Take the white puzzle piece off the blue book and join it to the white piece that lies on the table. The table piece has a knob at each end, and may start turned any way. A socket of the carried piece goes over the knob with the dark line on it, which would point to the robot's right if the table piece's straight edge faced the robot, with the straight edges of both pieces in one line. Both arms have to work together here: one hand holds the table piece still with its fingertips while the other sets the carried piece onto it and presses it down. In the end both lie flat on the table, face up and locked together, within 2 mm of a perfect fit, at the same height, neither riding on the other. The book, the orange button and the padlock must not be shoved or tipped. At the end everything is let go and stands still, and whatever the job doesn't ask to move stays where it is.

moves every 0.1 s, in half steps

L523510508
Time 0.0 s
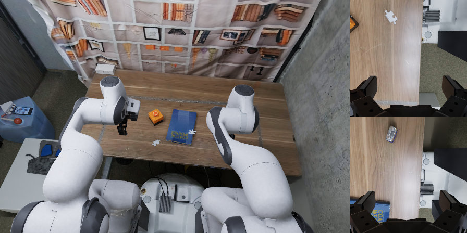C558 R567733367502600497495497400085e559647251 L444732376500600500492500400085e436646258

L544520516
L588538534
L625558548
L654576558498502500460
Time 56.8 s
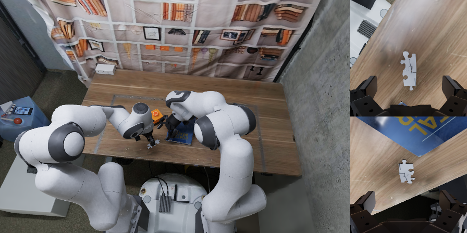C558 R483788395440571463552500415085e547660338 L465783384501600503449498586085e410646312

R498506500 L496502502
R498506502 L496502502
R496504504 L496502502
R496504504
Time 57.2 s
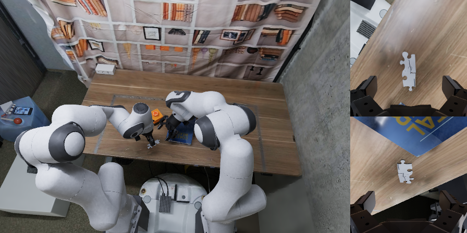C558 R483788395440571463552499415085e547660338 L465783384501600503449498586085e410646312

R496504504
R496504504
R498504504
R498504504
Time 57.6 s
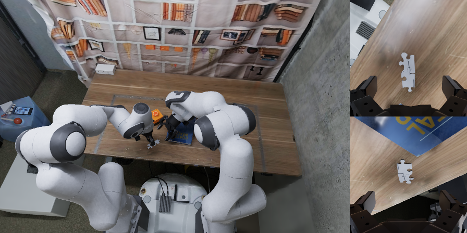C558 R483789395440571462553499415085e547660338 L464783385500600503449497586085e411646312

R499504506
R499504506
R498504504
R496504504
R496502504
R496502504
R498502504
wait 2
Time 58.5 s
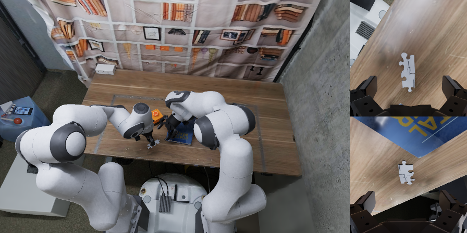C558 R482789395440571463552499415085e546660339 L465783385500600503449497586085e411646312

hold
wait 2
R485516491500500500460 L502508500498500500460
R470532485500498500460 L502516500498500500460
R462544480500498502460 L504530502498498500461
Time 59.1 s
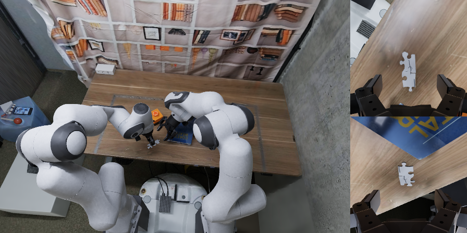C558 R481791394441572462553499415068e546661339 L465785384501600502449498586067e412646314

R456550478498500502460 L504540504498496502470
R462540484500500504460 L503550506498496502479e541504552
R473526493500500504460 L501552508498496504488e536510559
R484512500500502504460 L501550510498494504500
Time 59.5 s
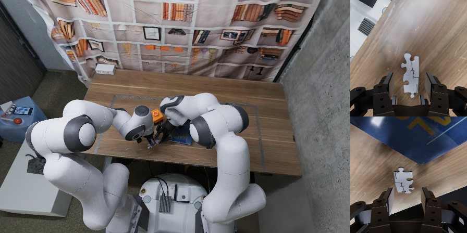C558 R477798391443572461554498416033e543664342 L466792384502600500446500584042e416647320

R490500505501502506462 L503548510498494504500
R492496505503502506471 L505544510
R492494505503502506480 L507540507
R494496503501502506488 L510534503
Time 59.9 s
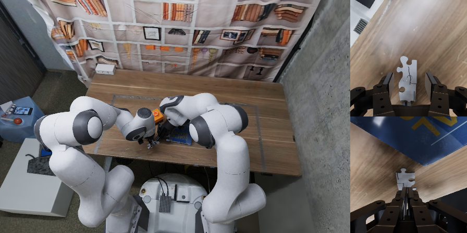C558 R476798392442572462553498416002e543664342 L466798386499600501445499583042e419649327

R496496500 L510532503
L510524501
L508518501
L508512501
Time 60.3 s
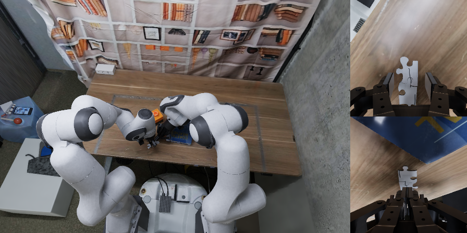C558 R475797392440571462553500415001e543664342 L466801386499600500444499583042e418651330

L508510501
L506508501
L506506499
L506506499
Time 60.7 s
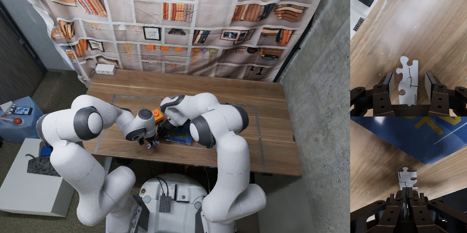C558 R475798392440571462553500415001e543665342 L466801386499600500444499583042e417652331

L504504500
hold
hold
hold
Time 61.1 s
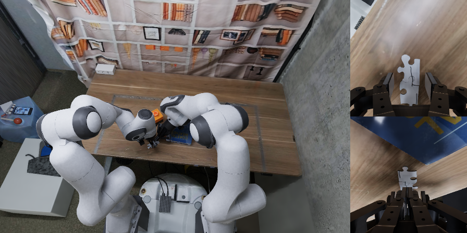C558 R475798392440571462553500415001e543665343 L467802386501600500444500583042e416653332

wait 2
R500504498
R500510498
R500516500
R500520500
R498522502
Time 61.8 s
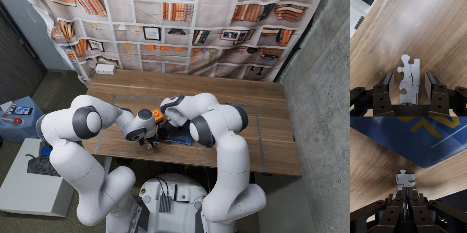C558 R476799391440570461553499415001e543665343 L467802386501600500444500583042e416653332

R499522506
R497518508
R497516512
R497514514
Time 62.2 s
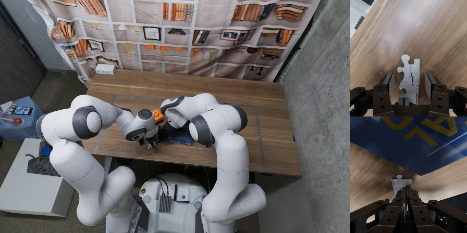C558 R476801390440570461554498416001e543666344 L467802386501600500444500583042e416653332

R496512516
R496512516
R495510515
R495510515
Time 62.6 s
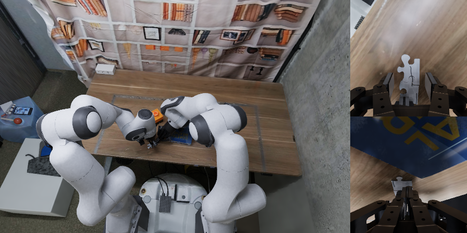C558 R476802390440570460554498416001e543667345 L467802386501600500444500583042e416653332

R495510515
R497510514
R497510512
R499510508
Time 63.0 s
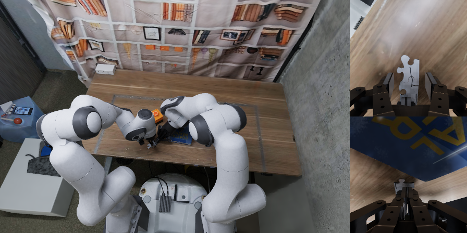C558 R476802391440570461553499415001e543667345 L467802386500600500444500583042e416652332

R499510506
R501510506
R501512506
R501512506
R501512506
R501512506
R501512506
R501512506
R501512506
R501512506
R501512506
R501512506 L502500498500498500468
R501512506 L500500498500498500468
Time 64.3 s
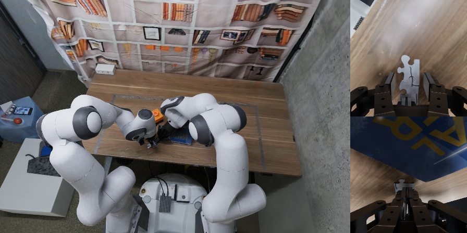C558 R476803391440570461553499415001e543668345 L467802386500600500444500583038e416652332

R501512506 L500500498500498500472
R501512506 L500500498500500500481
R501512506 L500500500500500500489
R501512506
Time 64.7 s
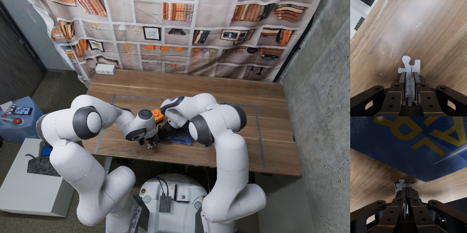C558 R476803391440570461553499415001e543668345 L467802386500600500444500583010e416652332

R501512506
R501512506
R501512506
R501512506
R501512506
R501512506
R501512506
R501512506 L498502498
R501512506 L493502495
R501512506 L489504493
R501512506 L485506491
R501512506 L483506492
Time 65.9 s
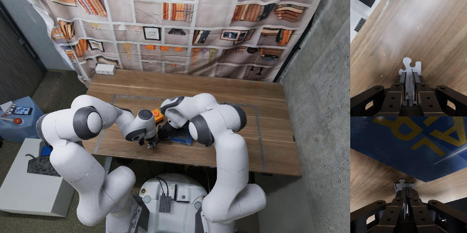C558 R476803391440570461553499415001e543668345 L466802385499600500444500583010e416652332

R501512506 L479508492
R501512506 L481508494
R501512506 L486510497
R501512506 L492510499
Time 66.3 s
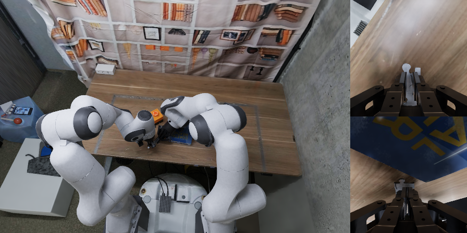C558 R476803391440570461553499415001e543668345 L464803384498600499444499583010e417652332

R501512506 L494508501
R501512506 L498510500
R501512506 L502510500
R501512506 L504510500499500494500
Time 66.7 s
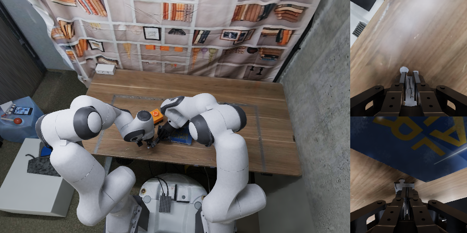C558 R476803391440570461553499415001e543668345 L463803384497600500444499583010e416652332

R501512506 L506510497499500494500
R501512506 L506510497499500494500
R501512506 L506512497499500494500
R501512506 L506512497499500494500
R501512506 L506512497499500494500
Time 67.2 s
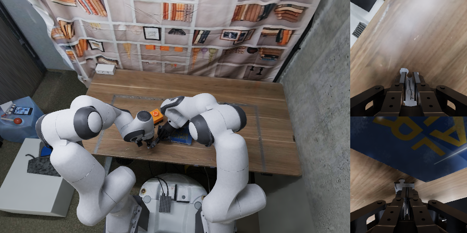C558 R476803391440570461553499415001e543668345 L463803384497600499444499583010e416652332

R501512506 L508512497501500492500
R501512506 L508512497501500492500
R501512506 L508512499499500492500
R501512506 L510510499499498492500
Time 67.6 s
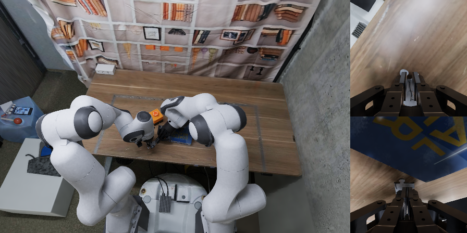C558 R476803391440570461553499415001e543668345 L463804384497600500444499583010e416652332

R501512506 L510510501499500494500
R501512506 L508508503
R501512506 L506504503
R501512506 L506504503
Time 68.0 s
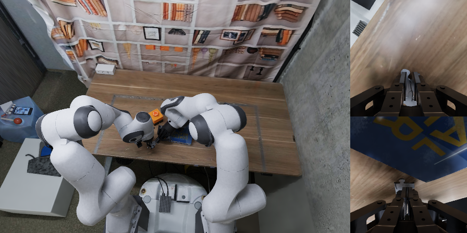C558 R476803391440570461553499415001e543668345 L463805384499600500444499583010e416653333

R501512506 L507504505
R501512506 L507504505
R501512506 L509504505
R501512506 L509504507
R501512506 L509504507
R501512506 L509504507
R501512506 L509502507
R501512506 L509500505
R501512506 L509498505
R501512506 L509496505
R501512506 L509492505
R501512506 L509488505
R500512504 L509482505
R500512504 L507476505
R500512504 L505478506500500498532
R500512504 L496484504500502500532
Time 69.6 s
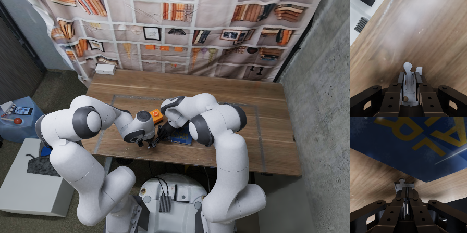C558 R476803391440570461553499415001e543668345 L465803384501600500443500582018e416653332

R500512504 L490488503498502500529
R500512504 L490488501498502502520
R500512504 L490488501498502502512
R500512504 L490490501
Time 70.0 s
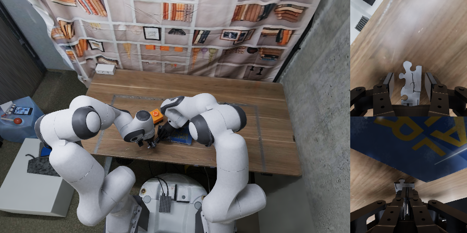C558 R476803391440570461553499415001e543668345 L465803385502600500443501582042e415652332

R500512504 L490492499
R500512504 L488494497
R500512504 L489498495
R500512504 L493498495
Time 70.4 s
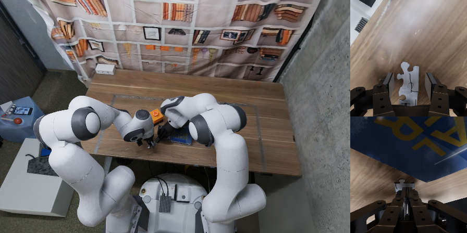C558 R476803391440570461553499415001e543668345 L464802385501600500444501583042e415652331

R500512504 L498500496
R500512504
R500512504
R500512504
R500512504
R500512504
R500512504
R500512504
R500512504
R500512504
R500512504
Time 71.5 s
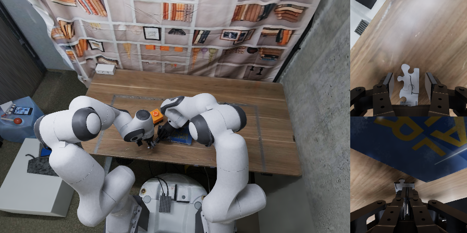C558 R476803391440570461553499415001e543668345 L464802384500600499444500583042e416651330

R500512504 L500502502500500498468
R500512504 L500504502500500498468
R500512504 L500512502500500498472
R500512504 L500518502500500498481
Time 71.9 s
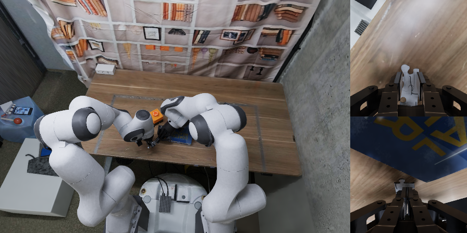C558 R476803391440570461553499415001e543668345 L464802384499600499444500583020e416651330

R500512504 L502522504500500498489
R500512504 L507524505
R500512504 L511518507
R500512504 L513512509
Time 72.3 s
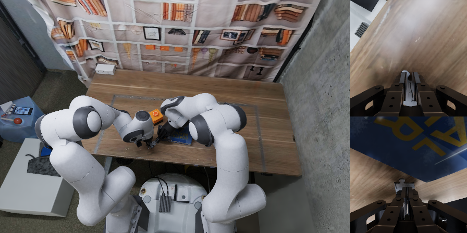C558 R476803391440570461553499415001e543668345 L463804383499600498444501583010e416652332

R500512504 L513512509
R500512504 L511512511
R500512504 L509514511
R500512504 L509514511
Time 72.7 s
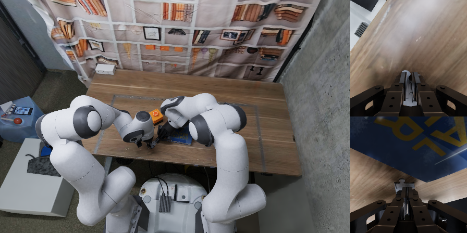C558 R476803391440570461553499415001e543668345 L463805383499600498444501583010e415653333

R500512504 L509512511
R500512504 L509508509
R500512504 L509502509
R500512504 L509496509
R500512504 L500500500500500500500
R500512504
R500512504
R500512504
R500512504
R500512504
R500512504
R500512504
R500512504
R500512504
R500512504
R500512504
R500512504
R500512504 L500500500500504500500
R500512504 L498498502500506500500
R500512504 L498498502500508500500
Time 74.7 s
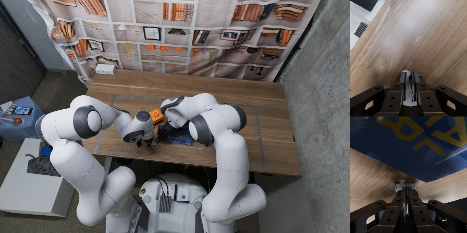C558 R476803391440570462553499415001e543668345 L463805383498600498445500583010e416653333

R500512504 L498498502500510500500
R500512504 L498498502500510500500
R500512504 L498500502500510500500
R500512504 L498500504500510500500
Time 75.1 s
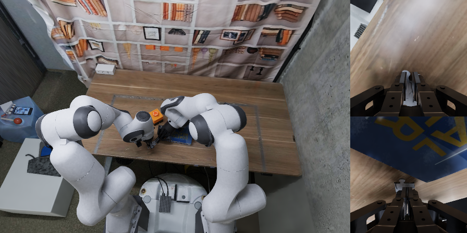C558 R476803391440570462553499415001e543668345 L463805383498600498448500585010e416653333

R500512504 L498502504500510500500
R500512504 L496504504500510500500
R500512504 L496504504500508500500
R500512504 L498504504500508500500
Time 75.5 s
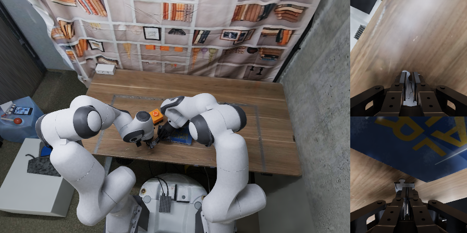C558 R476803391440570462553499415001e543668345 L463805383498600498450500586010e416653333

R500512504 L498506504500506500500
R500512504 L498506504
R500512504 L500500500500500500500
R500512504
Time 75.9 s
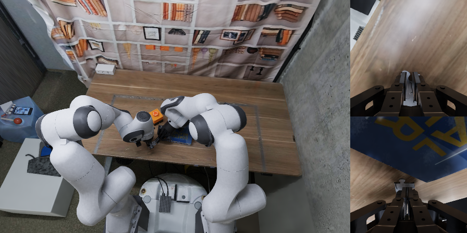C558 R476803391440570462553499415001e543668345 L463805384498600499451500587010e415653333

R500512504
R500512504
R500512504
R500512504
R500512504
R500512504
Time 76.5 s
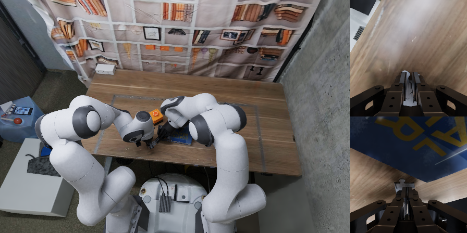C558 R476803391440570462553499415001e543668345 L462804384498600499451500587010e415653333

R500512504
R500512504
R500512504
R500512504
R500512504 L502498500
R500512504 L502496500
R500512504 L502494500
